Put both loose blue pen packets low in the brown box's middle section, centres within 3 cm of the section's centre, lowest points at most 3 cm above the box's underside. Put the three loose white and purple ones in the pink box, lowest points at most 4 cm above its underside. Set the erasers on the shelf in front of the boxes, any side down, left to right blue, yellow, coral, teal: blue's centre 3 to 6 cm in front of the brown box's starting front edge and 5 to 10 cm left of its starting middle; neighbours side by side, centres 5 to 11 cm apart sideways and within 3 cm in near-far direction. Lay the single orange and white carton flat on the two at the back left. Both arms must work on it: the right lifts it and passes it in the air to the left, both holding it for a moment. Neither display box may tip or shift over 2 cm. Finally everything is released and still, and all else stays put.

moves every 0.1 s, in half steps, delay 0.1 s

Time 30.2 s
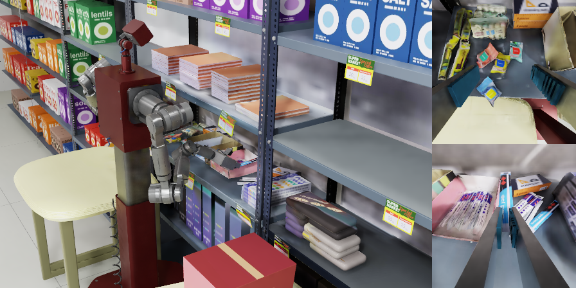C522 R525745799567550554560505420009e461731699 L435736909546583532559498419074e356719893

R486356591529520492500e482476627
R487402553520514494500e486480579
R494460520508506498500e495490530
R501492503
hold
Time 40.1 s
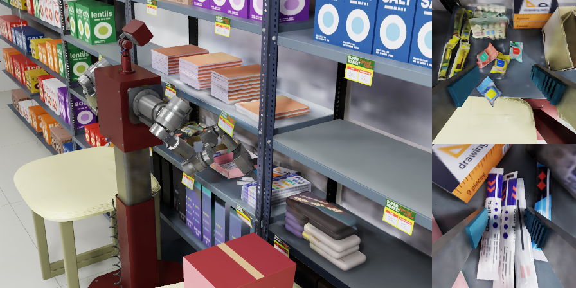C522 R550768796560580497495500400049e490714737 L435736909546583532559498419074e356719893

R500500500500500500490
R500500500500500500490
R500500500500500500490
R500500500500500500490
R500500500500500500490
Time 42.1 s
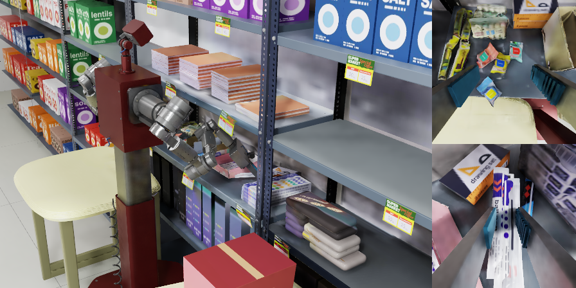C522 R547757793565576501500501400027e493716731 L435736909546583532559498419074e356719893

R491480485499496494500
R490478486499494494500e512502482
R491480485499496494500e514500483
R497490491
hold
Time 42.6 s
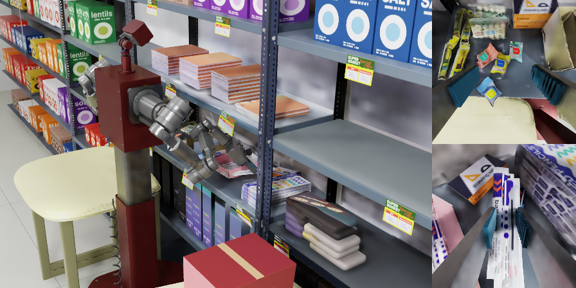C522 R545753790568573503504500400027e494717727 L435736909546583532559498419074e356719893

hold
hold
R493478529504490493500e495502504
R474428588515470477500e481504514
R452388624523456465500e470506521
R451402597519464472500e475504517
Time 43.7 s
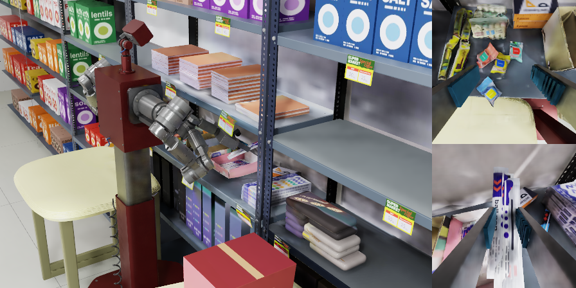C522 R536733810578556530530509405027e489717731 L435736909546583532559498419074e356719893

R497518512495494504500e499500502
R491562539482480512500e499496509
R481608562473466523500e499492516
R471626567473460530500e497490519
R466612556480466530500e494490520
R473570535490480522500e496492517
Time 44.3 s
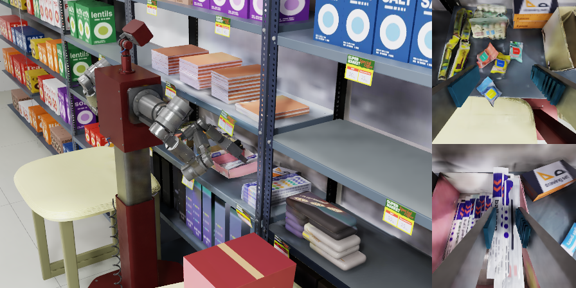C522 R531759823555576535555499416027e489716734 L435736909546583532559498419074e356719893

R488526514496492509500e498496506
R498504503
hold
hold
hold
R500500500500500500519
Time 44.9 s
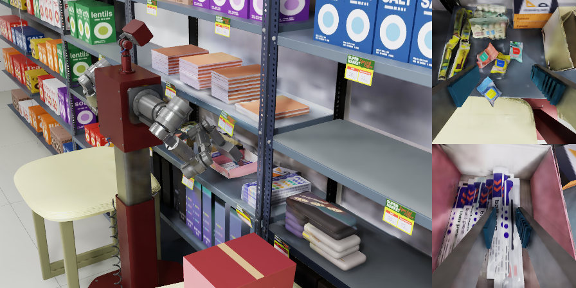C522 R530762825551579535557499418027e489715735 L435736909546583532559498419074e356719893

R500500500500500500519
R500500500500500500507
hold
hold
hold
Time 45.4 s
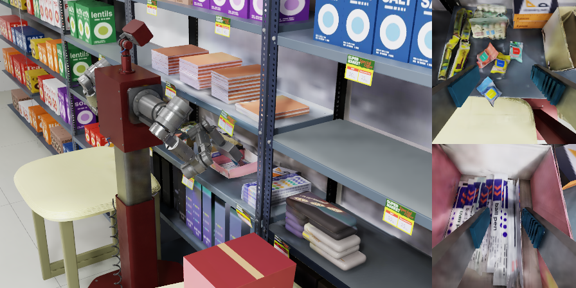C522 R530762825551579535557499418045e489715735 L435736909546583532559498419074e356719893

R495490497
R490478493
R488476492
R489476491
R488476492e521490497
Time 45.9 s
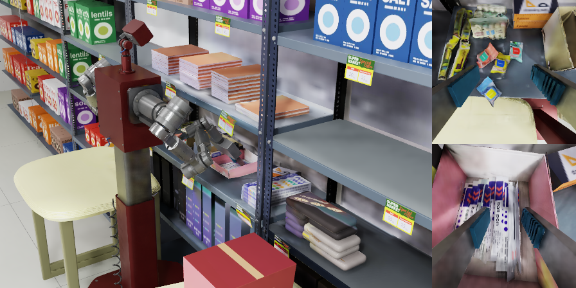C522 R527758823550579535558500418045e489715735 L435736909546583532559498419074e356719893

R493484496e525488498
R501494496
hold
hold
hold
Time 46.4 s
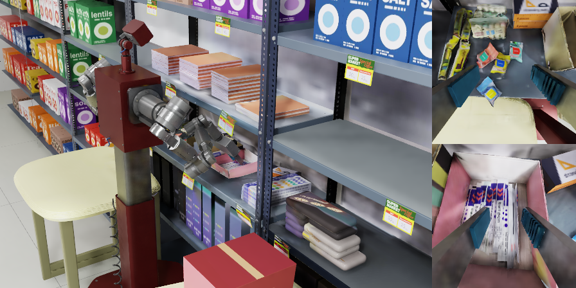C522 R526755823550579536558500418045e491714735 L435736909546583532559498419074e356719893

R503496495501506498500e494502501
R506484483504522493500e482506505
R509468465510538488500e467512510
R509454453517548485500e457514508
R505448448520550484500e456514509
R500452452519544486500e460510510
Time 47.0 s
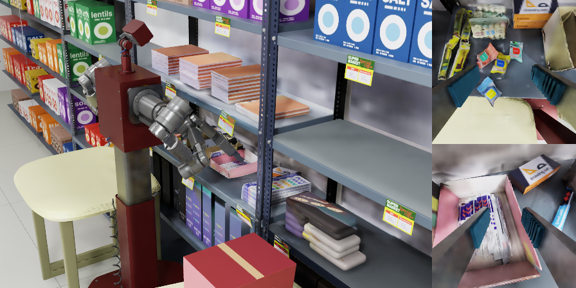C522 R529746813569569523526506404045e484716736 L435736909546583532559498419074e356719893

R496468469514528490500e474506507
R498486489505510496500e489502502
hold
hold
hold
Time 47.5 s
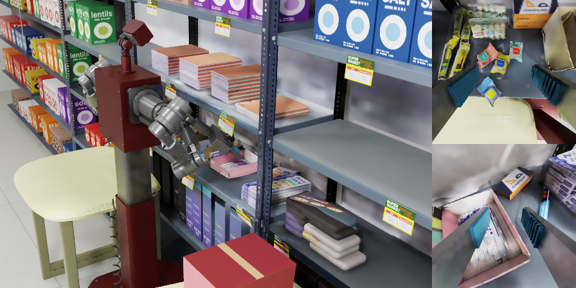C522 R528742809574564518514511402045e480718736 L435736909546583532559498419074e356719893

hold
R516524472501514503500e499506490
R548574407499542509500e498518470
R565610356497558512500e495528456
R548590376497548508500e496522462
R517536449498520503500e500508486
R502506489
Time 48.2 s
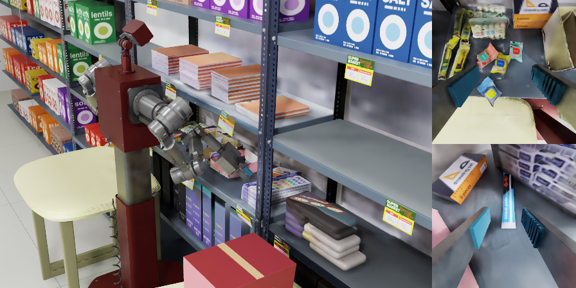C522 R539760785571569491478510403045e479722730 L435736909546583532559498419074e356719893

hold
hold
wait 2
R504514501499500497500e499502494
R514542497502500494500e495508485
R513546494502500494500e495510482
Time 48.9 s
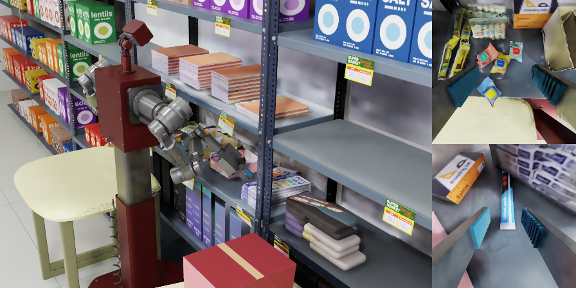C522 R540763785572569491478511403045e479722730 L435736909546583532559498419074e356719893

R506524494e498504492
R501506498
hold
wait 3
R500500500502500501495
R500500500502500501495
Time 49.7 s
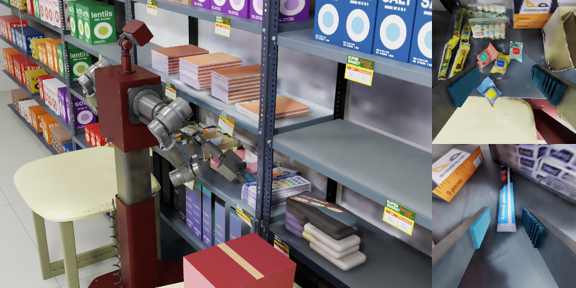C522 R541767785574567492479511403043e478723728 L435736909546583532559498419074e356719893

R500502500500500500490
R499502502500500500490
R499502502500500500490
R500502500502500501490
R500498500502500501490
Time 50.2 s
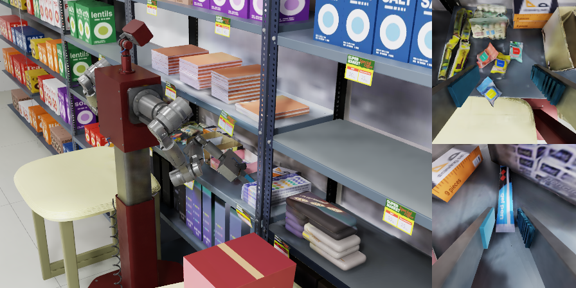C522 R541767784574567491479510403030e479723728 L435736909546583532559498419074e356719893

R500500500500500500490
R500500500500500500490
R500500500502500501490
R500500500500500500491
R500500500500500500493
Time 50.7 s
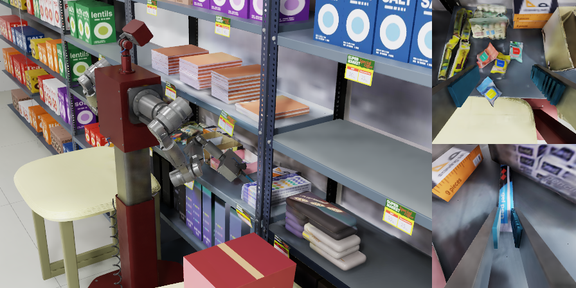C522 R541767784574567492479511403013e479723728 L435736909546583532559498419074e356719893

R500500500500500500495
R500500500500500500495
R500500500500500500495
R500500500500500500495
R489494502500500500505
R480490506
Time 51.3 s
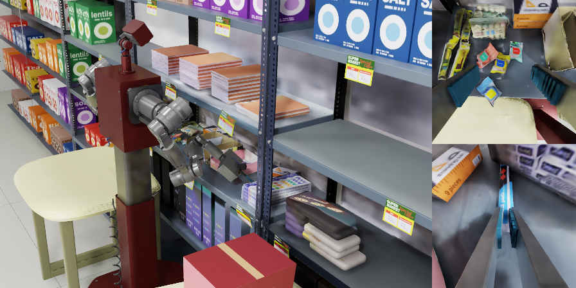C522 R540767784574567491479511403009e479723728 L435736909546583532559498419074e356719893

R480492506
R486484503
R492476502e519492503
R494474501e524490504
R494472501
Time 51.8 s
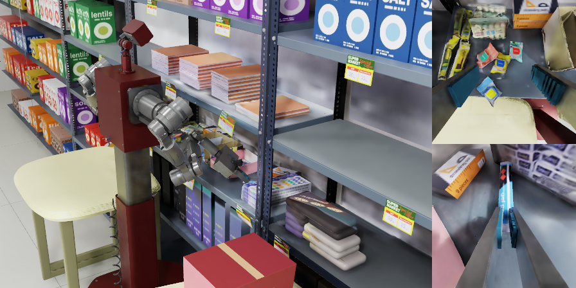C522 R537762786574567492479511403009e479722729 L435736909546583532559498419074e356719893

R493474500
R492474502
R493472503
R493472503e522488507
R497486501e521490504
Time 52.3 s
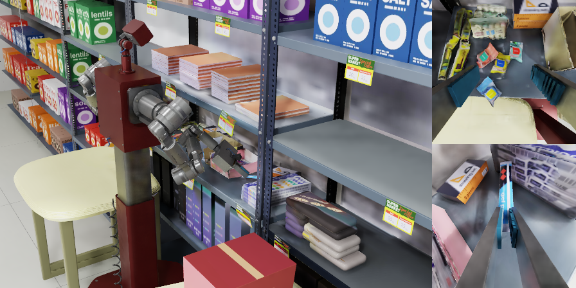C522 R535755786574567492479511403009e481721731 L435736909546583532559498419074e356719893

R501496498
hold
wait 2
R499498516504496498500e501498503
R493488558512486493500e503494509
R480474608521472490500e506486520
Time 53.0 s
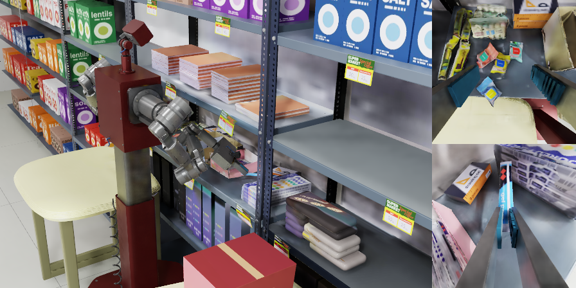C522 R534753791575566497483515403009e483719733 L435736909546583532559498419074e356719893

R460462653529460485500e506480528
R434458674533452486500e504476534
R404458684534446489500e506474535
R377460678531442489500e504472538
R361470655526440493500e503472535
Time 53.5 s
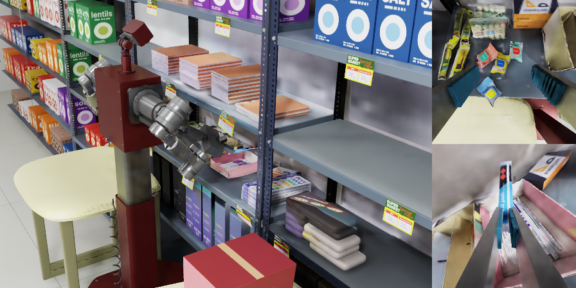C522 R517744832573552544525541412009e485714739 L435736909546583532559498419074e356719893

R359484625519444496500e504474531
R371496592513454499500e501478527
R397502562509464501500e499482521
R439502532504478501500e501490510
R476500511501492498500e499496504
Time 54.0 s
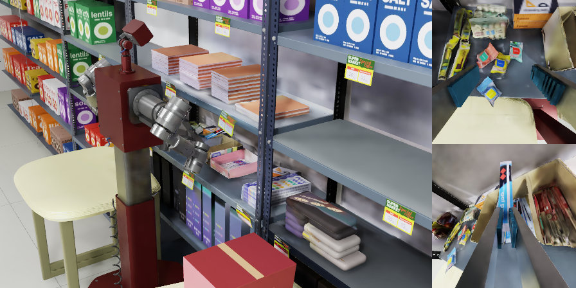C522 R484742859546542578559551438009e485709746 L435736909546583532559498419074e356719893

R496500502
hold
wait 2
R499526504497500505500e498498503
R505582508487500516500e495494508
R513616506483504522500e492492512
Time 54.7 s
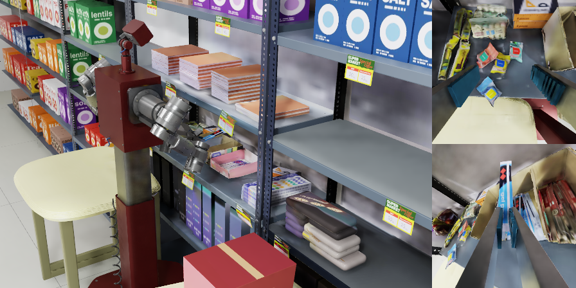C522 R484750860544547576557552436009e485708747 L435736909546583532559498419074e356719893

R513592502485506519500e492492512
R504536501495502508500e497496505
R501506498
R500500500
hold
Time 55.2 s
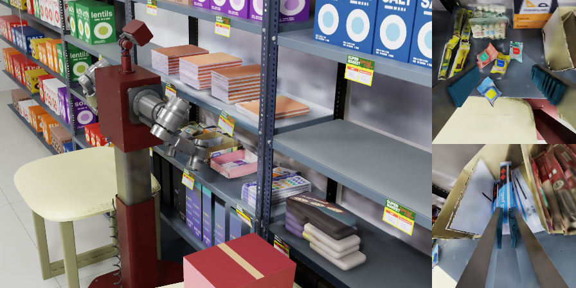C522 R485761860541555572551552431009e484707749 L435736909546583532559498419074e356719893

hold
hold
R500500500500500500516
R500500500500500500516
R501500498500500500506
hold
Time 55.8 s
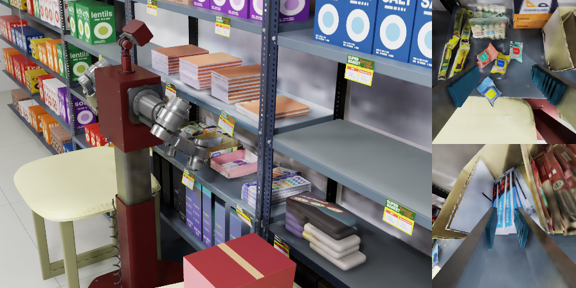C522 R485761860541555573551552431024e484707749 L435736909546583532559498419074e356719893

hold
hold
R495490497
R492478495
R490474493
R490476493
